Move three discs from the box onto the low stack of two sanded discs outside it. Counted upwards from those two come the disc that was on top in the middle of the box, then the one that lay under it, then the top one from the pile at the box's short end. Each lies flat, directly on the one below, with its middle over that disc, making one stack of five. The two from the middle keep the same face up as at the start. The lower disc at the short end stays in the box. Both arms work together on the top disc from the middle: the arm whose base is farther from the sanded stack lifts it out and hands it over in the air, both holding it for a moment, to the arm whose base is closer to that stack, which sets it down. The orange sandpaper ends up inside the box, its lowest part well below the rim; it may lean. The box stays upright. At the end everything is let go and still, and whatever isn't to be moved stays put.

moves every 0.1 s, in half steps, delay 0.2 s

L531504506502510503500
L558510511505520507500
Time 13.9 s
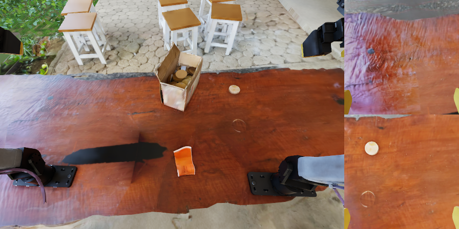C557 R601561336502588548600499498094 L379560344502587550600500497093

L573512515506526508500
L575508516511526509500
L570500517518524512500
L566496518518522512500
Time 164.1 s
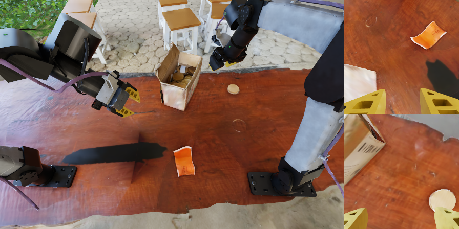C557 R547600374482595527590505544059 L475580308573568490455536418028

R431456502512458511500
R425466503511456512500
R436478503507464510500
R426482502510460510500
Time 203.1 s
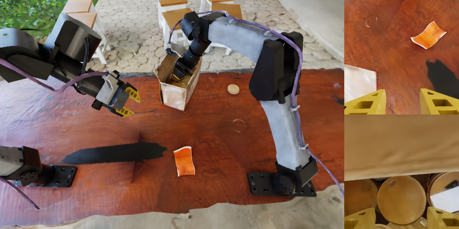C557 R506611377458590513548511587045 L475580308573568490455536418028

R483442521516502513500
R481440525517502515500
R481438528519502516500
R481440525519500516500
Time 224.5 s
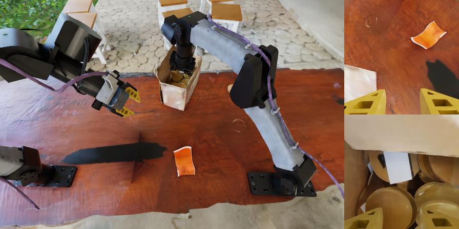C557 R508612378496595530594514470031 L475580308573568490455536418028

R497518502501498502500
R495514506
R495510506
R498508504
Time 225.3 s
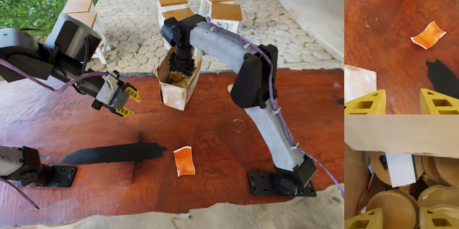C557 R508614379495595531594514470030 L475580308573568490455536418028

R502504499
R502504499
R502504499
R502504499
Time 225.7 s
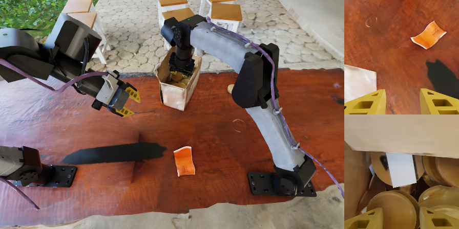C557 R508614379495595531594515470030 L475580308573568490455536418028

R500504500
R497504499
R496504501
R494502502
R491500504
R486502505
R486504505
R487506502
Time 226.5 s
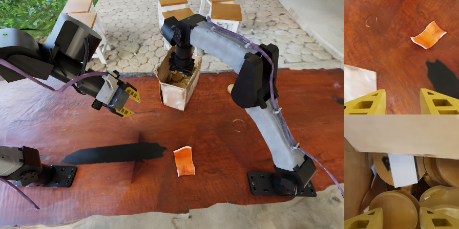C557 R507614379495595532594515470030 L475580308573568490455536418028

R487506502
R487508502
R487508502
R487508502
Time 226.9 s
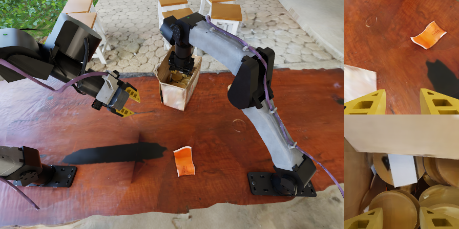C557 R507613379496595530594514470030 L475580308573568490455536418028

R487508502
R487506502
R488504501
R490500500
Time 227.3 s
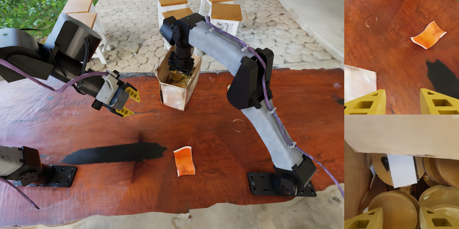C557 R507614379496595530594514470030 L475580308573568490455536418028

R493498500
R493498500
R496498501
hold
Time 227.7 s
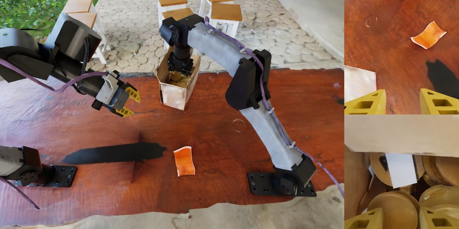C557 R506614380496595531594514470030 L475580308573568490455536418028

hold
hold
hold
R500498500501502502500
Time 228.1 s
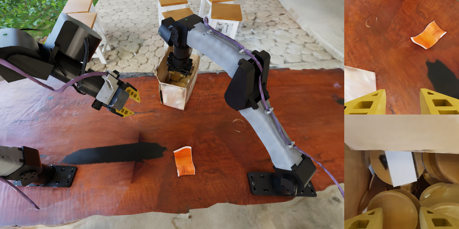C557 R506614380495595531595514471030 L475580308573568490455536418028

R498498501
R497498502
R496494505502500503500
R496492505503500505500
R496490505505500507500
R496486505504500509495
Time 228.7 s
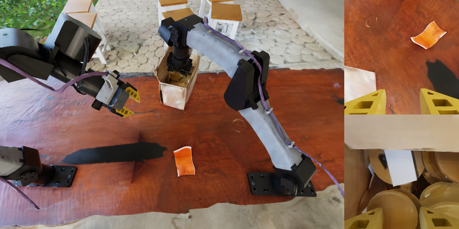C557 R506615380495595531594514470030 L475580308573568490455536418028

R496480505504500512495
R498474504503500515500
R498470504504500519500
R498464504503500522500
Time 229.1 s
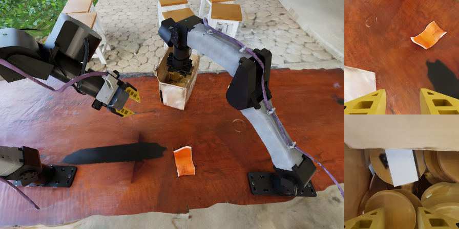C557 R505615380494595531594516470026 L475580308573568490455536418028

R496460505503500525500
R495456503501498526500
R494452502501498526500
R490448500502498528495
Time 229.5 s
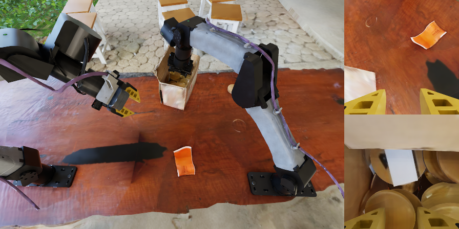C557 R505615380490594531593520470026 L475580308573568490455536418028

R490444500502498528495
R484442499503496529500
R481438501504496531500
R481434501504496531500
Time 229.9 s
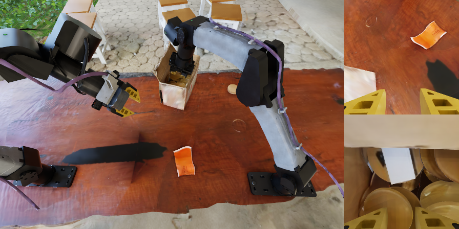C557 R505615379485595528592524470022 L475580308573568490455536418028

R482430503506496533500
R485432506508498529500
R488432508509500523500
R491434511511500519500
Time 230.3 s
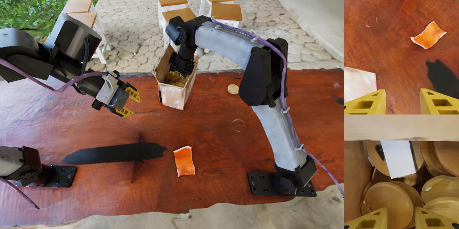C557 R504615377478594525591529470021 L475580308573568490455536418028

R494434512513500518500
R494434512513500518500
R494434512513500518500
R495438513511500516500
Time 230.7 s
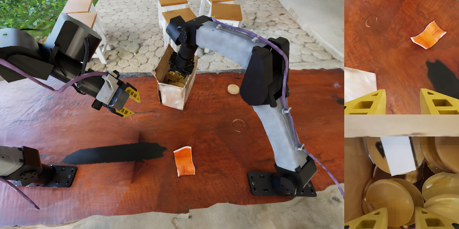C557 R503614377476594524590531470021 L475580308573568490455536418028

R495452511511500512500
R505480507505502504500
R512506504
R516520501495504493500
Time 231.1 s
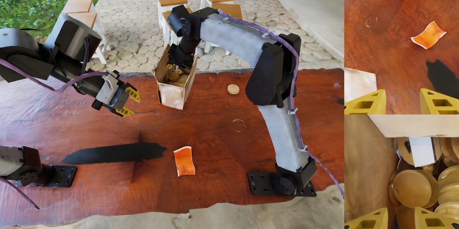C557 R500605378466590529587541474021 L475580308573568490455536418028

R513520501495502493500
R510516500497502495500
R506514498497500495500
R505516497497500495500
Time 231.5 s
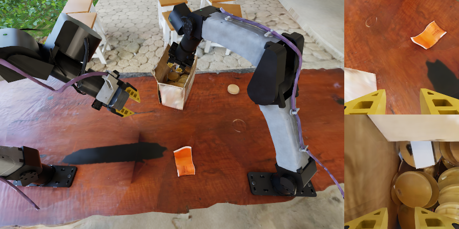C557 R501604378466589530587542473021 L475580308573568490455536418028

R505514497497500495500
R505514497
R505514497
R505514497
R503512498
R502512499
R502510499
